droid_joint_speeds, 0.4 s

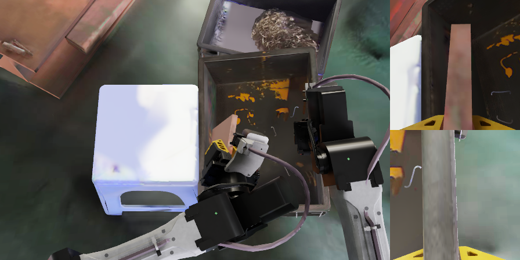R joints 9 76 86 -70 12 3, 310 -218 270, 51 -14 -85, 0 -99 16, 13. L joints -67 89 86 -58 -58 -29, 266 -29 291, 89 10 -45, -10 -90 -41, 14. Camera 9 5 1102, 34 3 -94, 1 -100 -3

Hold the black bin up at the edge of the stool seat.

[0.00, 0.00, 0.00, 0.00, 0.00, 0.02, 1.00, 0.32, -0.51, -0.22, 0.22, 0.38, 0.18, 0.92]
